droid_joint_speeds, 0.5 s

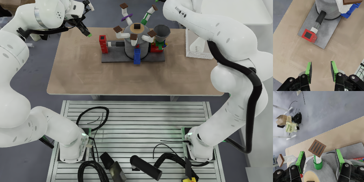R joints 33 8 -13 -102 20 152 30, 713 -140 326, 61 35 -71, -18 -81 -55, 62. L joints -27 -22 16 -123 -8 119 50, 504 287 302, 23 -28 -93, -83 -55 -3, 41. Camera -192 25 1009, 43 -2 -91, 0 -100 2

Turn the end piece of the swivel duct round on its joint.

[-0.23, -0.01, 0.17, -0.06, 0.89, -0.02, -1.24, 0.24, 0.00, 0.00, 0.00, 0.00, 0.00, 0.00, 0.00, 0.50]
